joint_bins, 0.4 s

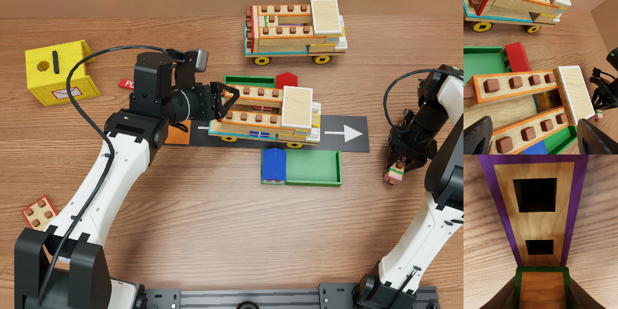R joints -20 129 94 -81 -1 3, 292 -358 32, -40 18 -90, -41 -91 0, 31. L joints -14 91 64 -12 35 -23, 396 46 218, 48 -72 -50, -37 -68 63, 63. Camera 18 44 908, 34 -2 -94, -3 -100 1

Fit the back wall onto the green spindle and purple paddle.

128 128 132 125 128 129 49 151 130 141 76 139 177 202
